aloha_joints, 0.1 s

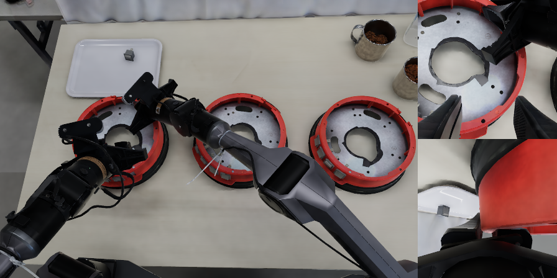R joints 51 153 -128 16 15 -18, 421 257 67, 45 68 -58, -83 55 0, 13. L joints -21 58 -29 23 32 -47, 252 253 172, 61 0 -79, 16 -98 12, 43. Camera 0 1 853, 38 8 -92, 6 -100 -7
[-0.361, 1.020, -0.509, 0.396, 0.550, -0.822, 0.43, 0.888, 2.676, -2.242, 0.272, 0.255, -0.313, 0.13]

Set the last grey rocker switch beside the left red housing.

[-0.319, 1.130, -0.747, 0.342, 0.603, -0.706, 0.43, 0.897, 2.690, -2.231, 0.266, 0.274, -0.316, 0.00]
